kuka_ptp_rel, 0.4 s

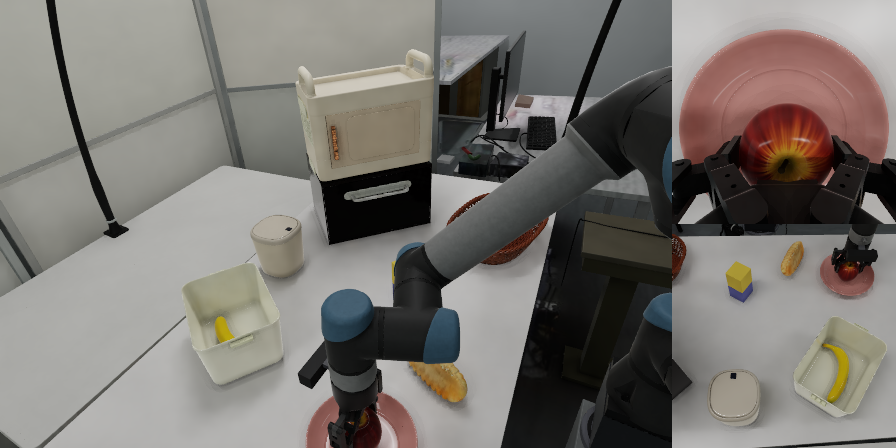R joints -156 -69 113 -135 -90 24, 432 342 52, 0 0 -100, 0 -100 0, 73. Camera 170 690 758, 51 -68 -53, -83 -55 -10

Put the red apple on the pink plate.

PTP_REL {A1 0.00, A2 0.15, A3 0.12, A4 -0.24, A5 0.00, A6 0.00}
GRIP(33.4)
